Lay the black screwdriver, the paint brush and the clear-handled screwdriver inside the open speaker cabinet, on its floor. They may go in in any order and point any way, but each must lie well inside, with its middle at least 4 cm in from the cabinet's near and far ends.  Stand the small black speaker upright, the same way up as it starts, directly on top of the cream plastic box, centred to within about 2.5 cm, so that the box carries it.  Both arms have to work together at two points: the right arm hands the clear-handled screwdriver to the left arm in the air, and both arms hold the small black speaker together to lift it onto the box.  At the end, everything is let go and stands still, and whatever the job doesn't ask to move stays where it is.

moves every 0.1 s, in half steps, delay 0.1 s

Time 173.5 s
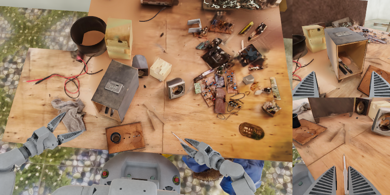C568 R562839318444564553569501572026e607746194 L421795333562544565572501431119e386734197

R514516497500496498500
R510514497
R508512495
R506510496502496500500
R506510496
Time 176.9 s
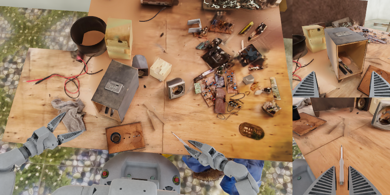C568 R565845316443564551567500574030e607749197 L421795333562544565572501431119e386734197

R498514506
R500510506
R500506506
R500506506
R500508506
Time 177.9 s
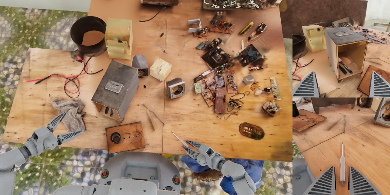C568 R564849317443564551567500575030e607752199 L421795333562544565572501431119e386734197

hold
hold
R502500502500502500469 L498500500500500500460
R502500502500502500469 L498500500500500500460
R500500502500500500486 L500500500500502500460
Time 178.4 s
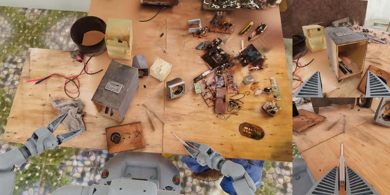C568 R564849317443564552567500574009e607752199 L421795333562544565572501431075e386734197

R500500502500500500491 L500498500500502500460
R500500502500502500491 L500498500502500500460
R500500500500502500491 L500498500502500500481
L500498500
hold
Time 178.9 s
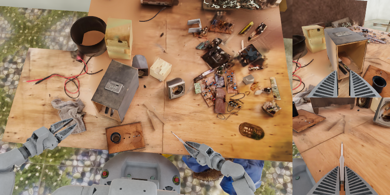C568 R564849317443564552567500574009e607751198 L421795332562544565572501430026e386734197

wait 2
R506470496500496500491 L527510492498510502500
R510440493500494500491 L553520484498518502500
R499450486498494500491 L549516486500518502500
R475466482496488500491 L549516486500518502500
R459462487498480500491 L559524484500522502500
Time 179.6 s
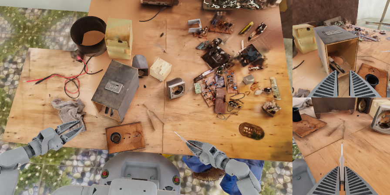C568 R565839317441564549564499577009e609747198 L431799329569545556563501422026e384734201

R466468494500484500491 L545518489500518502500e478492530
R454478495498482502491 L539514491500516502500e478488532
R436482497498476502491 L549520484498518502500
R434482503500476500491 L549520484498518502500
R434480505500476500491 L549518486500520502500
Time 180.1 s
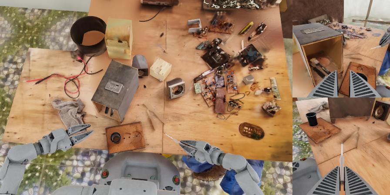C568 R553834316434564538549499587009e613745204 L443804325577547544550500413026e379733208

R428480503500474500491 L553520484500520502500
R436480505502476500491 L547516487500518502500e481492539
R436478507502474500491 L547516487500518502500e479490546
R430478505500472500491 L551520484500520502500
R439476510502476500491e504524558 L547518489500518502500
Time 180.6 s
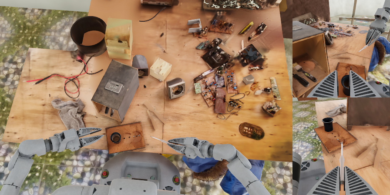C568 R535831315426564522530501596009e618746217 L456809320582548531535500406026e376734217

R441474514504476500491e494538553 L545518491502518504500
R433472517504474500491 L551520488502520504500
R441470522504476500491 L545516491500518502500
R444468528506478500491e480548562 L546516493502518502500e488496561
R435470523506476500491e471558564 L553520488502522504500e489496567
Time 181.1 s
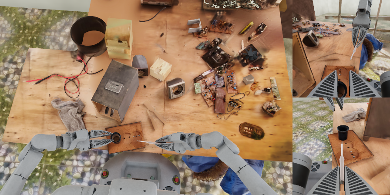C568 R520827314424565506509502600009e617754231 L468815316585549517520500402026e374735228

R439470520504480502491 L545514491502518502500
R447472522504484502491 L540512499502514502500
R451480514504486500491 L540516499502512502500
R463482511504488500491 L530512504502508502500
R473486508502492502491 L523512510
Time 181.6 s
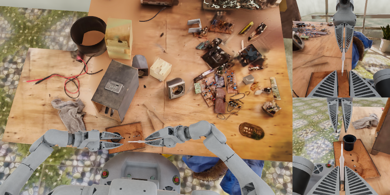C568 R507823316423564496494500600009e611763242 L480818313587549506507500400026e373736239

R478494504e500498522 L521514509
R482498501e505494518 L519512507
R492496505 L510506505
R494498502 L508504505
R492500499 L510506503
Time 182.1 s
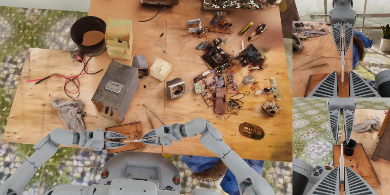C568 R503822316423564495493499600009e610763246 L483821314587550506507500400026e373739242

R490500499 L510506503
R492500499 L510506503
R492500501e505492510 L510506503
R492500501e507492512 L508506503
R496496502 L508506503
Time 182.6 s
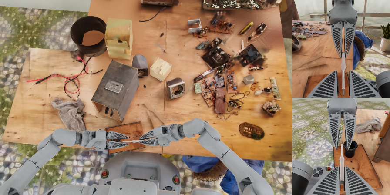C568 R501823316423564495493500600009e610763247 L486822314587550506507500400026e374740244

L504504504
hold
hold
hold
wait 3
L502500500500500500474
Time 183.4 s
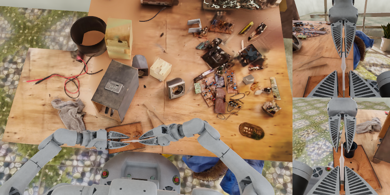C568 R501822316423564495493499600009e611763248 L486823315586550506507501400026e374740244

L500500500500500500474
L500498500500500500491
L500498500500500500491
L500498500500500500491
hold
R500500500500500500540
R500500500500500500540
R500500500500500500540
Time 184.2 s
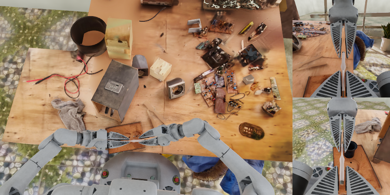C568 R501822316423564495493499600040e611763248 L487823315586550506507501400009e374740244

R500500500500500500540
R500500500500500500540
R500500500500500500540
R500500500500500500539
R500500500500500500526
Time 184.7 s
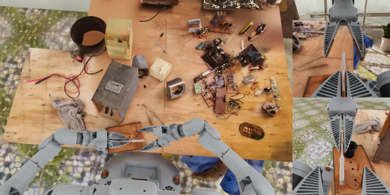C568 R501822316423564495493499600108e611763248 L486823315586550506507501400009e374740244

R500500500500500500512
hold
hold
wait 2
R526488502 L470500498
R552474504 L442500496
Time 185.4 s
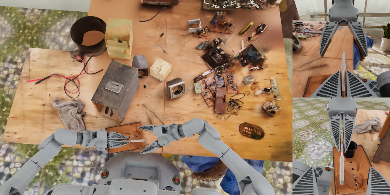C568 R502821316423563495493499600118e611762248 L485822315586550507507502400009e374740243

R548482503 L453508491
R538492523499502492500 L466510494498492500491
R534490550499504490500 L464506505500484500491
R528488554501504492500 L472508500498486500491
R520492559503508492500 L478510498496486500491
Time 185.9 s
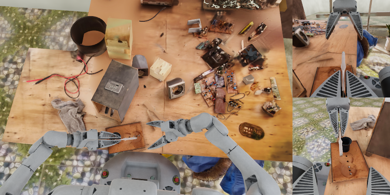C568 R512817323426567496495500600118e614758251 L474823316586550513514502401009e373737237

R517496569501510490500 L476508504498484500491
R518494579501512490500e492496551 L472510502498482500491
R510492555504508494500e499490536 L482508497498488500491
R512488559506510496500 L482510497498488500491
R515494567502514494500 L474510504498486502491
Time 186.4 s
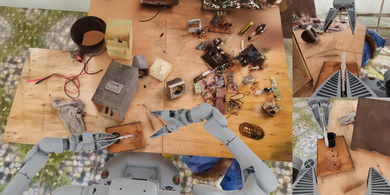C568 R515817337430572503503499600118e612758260 L469823318584550524526501404009e374736229

R516494579502516494500 L470510504498484502491
R510492555504510496500 L482510499498490500491
R510494555504512496500 L482510501498488500491
R513498565502516496500e492494529 L476508506500484500491
R516494579504520496500e488496533 L472510506500482502491
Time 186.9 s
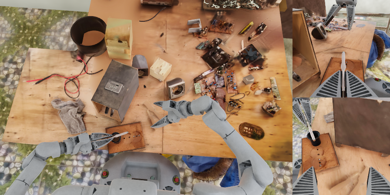C568 R518817352435575511515498599118e609759266 L463824320580550534538501408009e375736223

R512490555504514498500 L482508501500490502491
R510492553502514500500 L482508501498490500491
R515494569502520498500 L476508506498486500491
R516490583504522498500 L473510508498482500491
R508492554504514500500 L482506503500488500491
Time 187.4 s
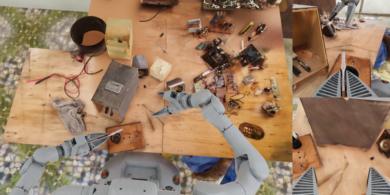C568 R522815368439576522530496595118e606759272 L458825322575550543549501413009e377735216

R508494552504516500500 L484506505500488500491
R515494565502522500500 L481506511500484502491
R516490577502524502500 L477510512498482502491
R510490553502516502500 L484508505498490500491
R510490551502518502500 L485508509498488500491
